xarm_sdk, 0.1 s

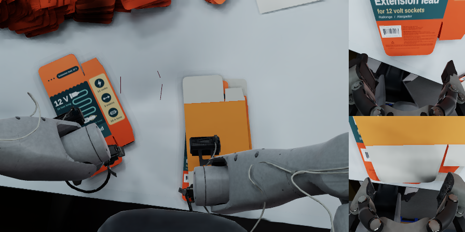R 247 -83 22, -1 1 -100, 18 -98 -1, 112. L 281 186 57, 0 0 -100, 54 -84 0, 111. Camera 193 -2 1316, 17 2 -98, 13 -99 0
right.set_servo_cartesian([247.2, -82.9, 22.3, -179.4, 0.7, 10.5])
right.set_gripper_position(786)
left.set_servo_cartesian([281.4, 186.4, 57.1, 179.8, 0.1, 32.9])
left.set_gripper_position(784)

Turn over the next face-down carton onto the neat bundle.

right.set_servo_cartesian([248.5, -82.9, 18.1, -179.4, 0.6, 10.6])
right.set_gripper_position(792)
left.set_servo_cartesian([280.9, 184.2, 80.0, 179.6, 0.3, 32.7])
left.set_gripper_position(792)
